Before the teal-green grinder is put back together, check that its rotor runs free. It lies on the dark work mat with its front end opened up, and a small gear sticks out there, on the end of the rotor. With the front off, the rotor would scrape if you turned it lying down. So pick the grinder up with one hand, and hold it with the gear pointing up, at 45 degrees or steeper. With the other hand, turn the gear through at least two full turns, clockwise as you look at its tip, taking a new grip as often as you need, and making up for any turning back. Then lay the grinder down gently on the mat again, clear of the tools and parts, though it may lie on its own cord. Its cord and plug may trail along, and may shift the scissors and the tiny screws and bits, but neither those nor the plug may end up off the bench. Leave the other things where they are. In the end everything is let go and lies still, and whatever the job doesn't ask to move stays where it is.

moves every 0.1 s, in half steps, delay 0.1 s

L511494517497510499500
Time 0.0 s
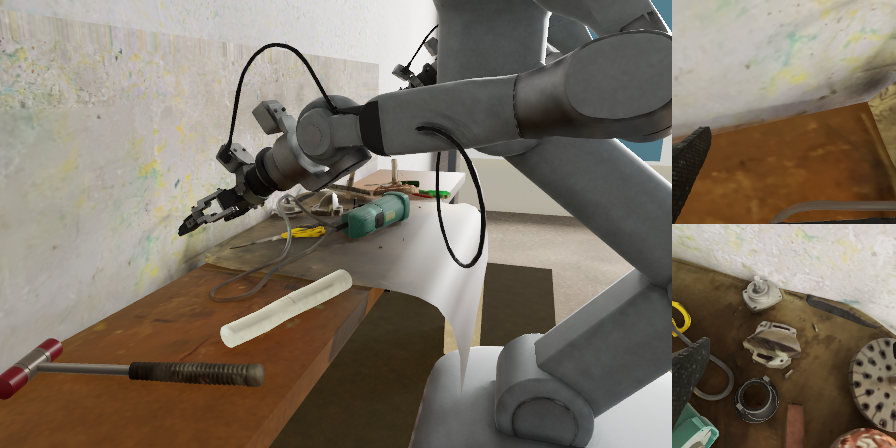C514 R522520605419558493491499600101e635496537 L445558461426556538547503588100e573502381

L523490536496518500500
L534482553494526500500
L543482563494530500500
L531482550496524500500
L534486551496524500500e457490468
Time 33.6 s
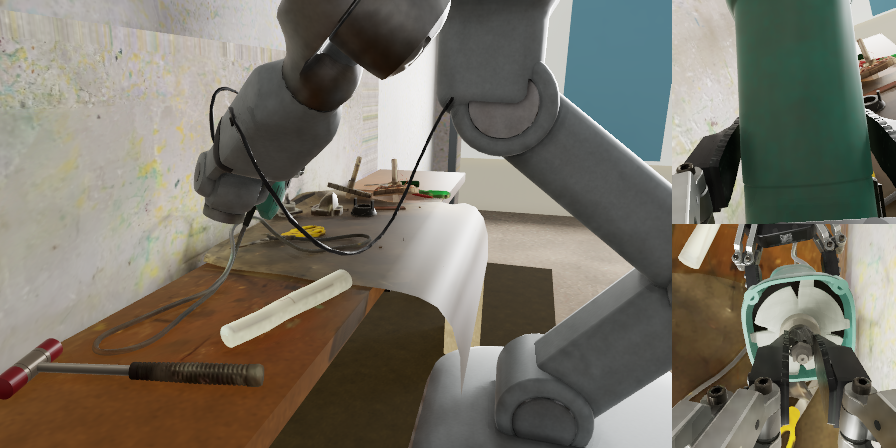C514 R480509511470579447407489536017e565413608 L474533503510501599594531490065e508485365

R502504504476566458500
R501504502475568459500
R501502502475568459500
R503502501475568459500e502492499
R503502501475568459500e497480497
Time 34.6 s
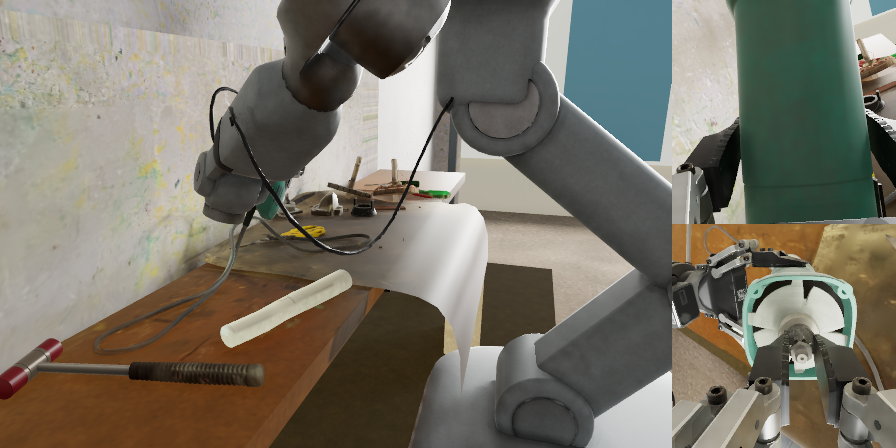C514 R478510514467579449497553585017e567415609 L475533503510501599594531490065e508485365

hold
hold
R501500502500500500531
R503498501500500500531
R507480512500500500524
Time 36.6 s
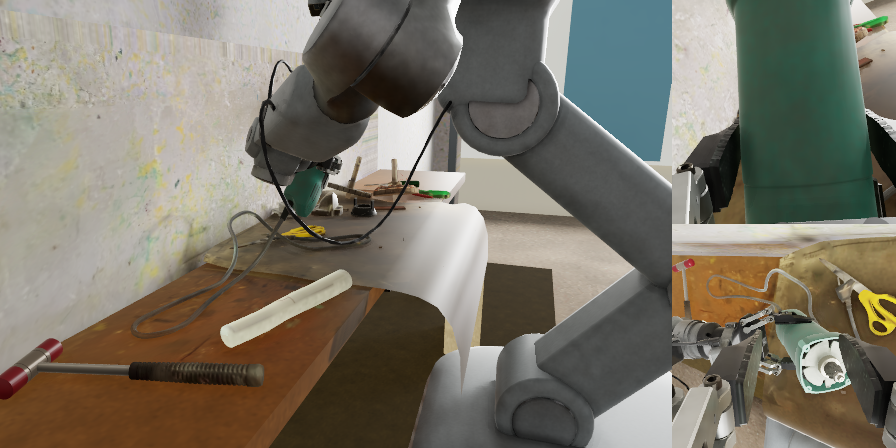C514 R487486549456579458516553583047e606399599 L493541524514525596593530479065e512495372

R507486553500512500500e514422454 L548494543494508502490
R510496552504510498500 L543498543493508503490
R513498549502510499500 L545512547486506503490
R514494557500510500500e508448460 L560514558484508502490
R509496537500506500500e491440463 L549498541492508501490
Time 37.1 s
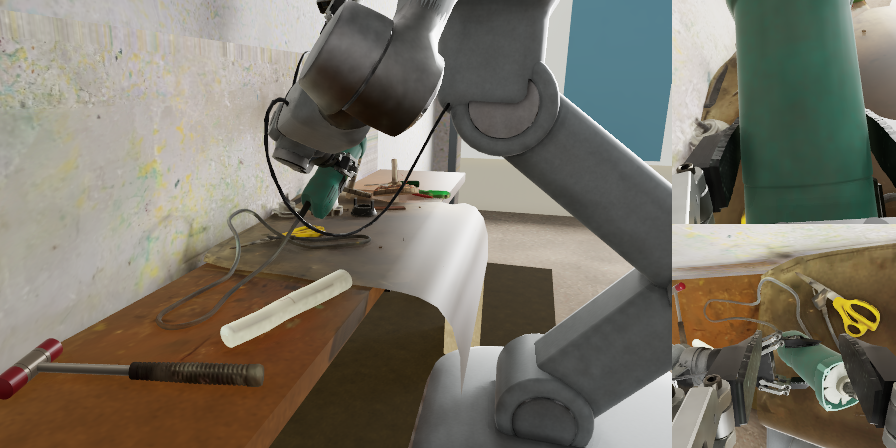C514 R490482561452579461522554581047e610387590 L503546534517537591591529471065e509500381

R509504533504506498500 L544502538490508502490
R511506526 L543520543482508503490
R509502529e487462473 L559524554481512501490
R506498519e474448467 L541510537489508500490e500522548
R505504513 L532520532486506502490e497520551
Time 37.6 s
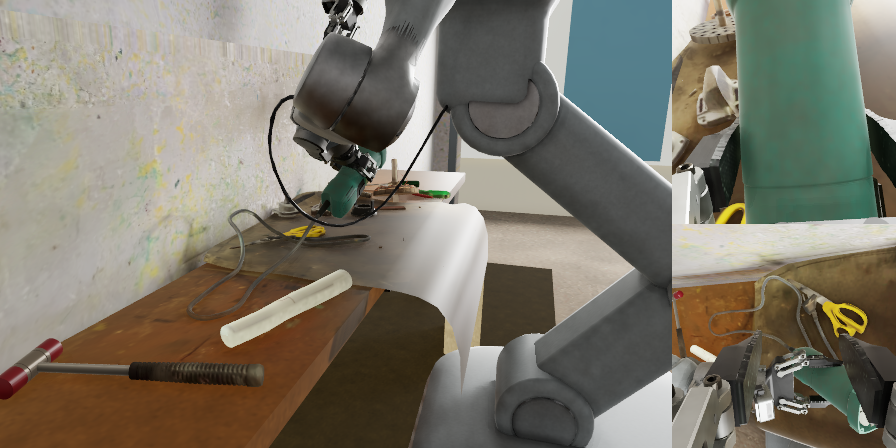C514 R492482567451579463524553581047e609379585 L512550543522548585589526462065e506504392

R504504505 L534538536477508503490
R502502504e471462475 L543534541479510502490
Re461450468 L542536539477512503490
R504506505 L536550535470512506490
L528536527478510505490
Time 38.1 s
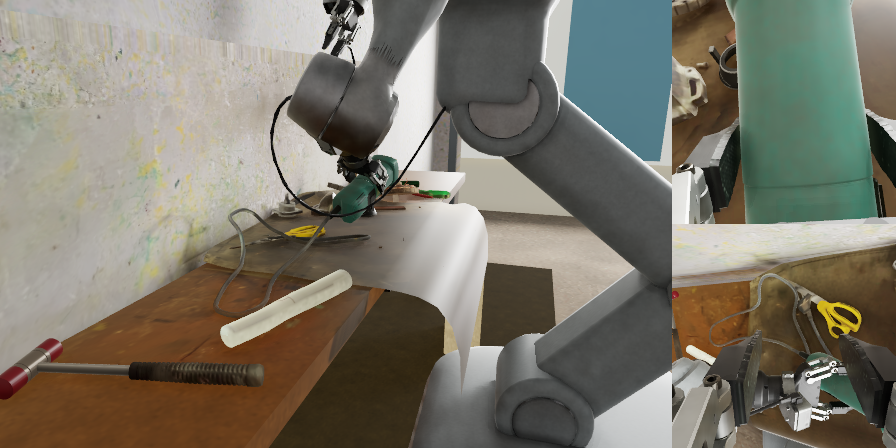C514 R492483568452580464525552581047e602370579 L520562551525567569585518451065e502507409

Re462462470 L524530523480508504490
Re453452463 L519540514476508503490
R503504503 L518538517477508503490
L514530514481508501490
Re463468472 L507526508484506502490
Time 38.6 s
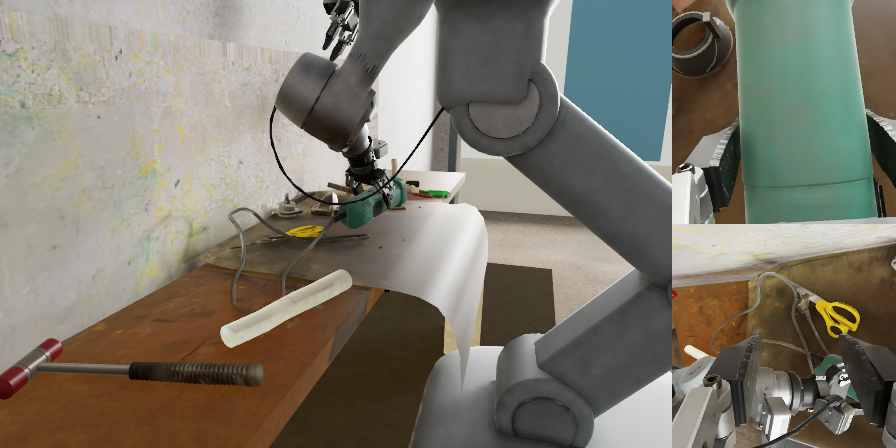C514 R492483568452580464525552582047e598366576 L524570555528579555581511443065e497506425

Re453462465 L506522504486504502490
L508514503489504500490
L509508505
Re467476477 L506508504
Re460472471 L507510501
